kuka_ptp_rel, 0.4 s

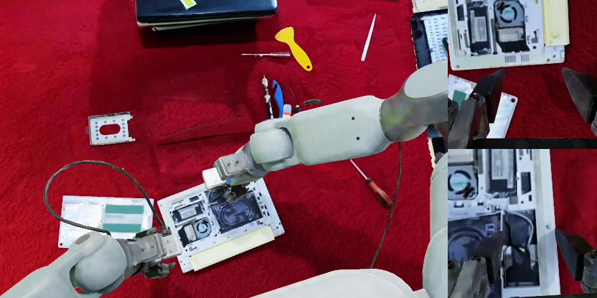R joints -7 61 -89 78 38 -16 -16, 313 -13 21, -4 43 -90, 100 6 -2, 52. L joints 44 -32 44 -111 -3 36 30, 206 126 103, 1 -32 -95, -100 0 0, 56. Camera 130 24 1329, 20 -6 -98, -30 -95 0

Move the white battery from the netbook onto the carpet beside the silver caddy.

R: GRIP(29.9)
L: PTP_REL {A1 5.00, A2 -5.40, A3 -1.98, A4 -0.03, A5 1.58, A6 2.92, A7 -2.99}
L: GRIP(55.5)
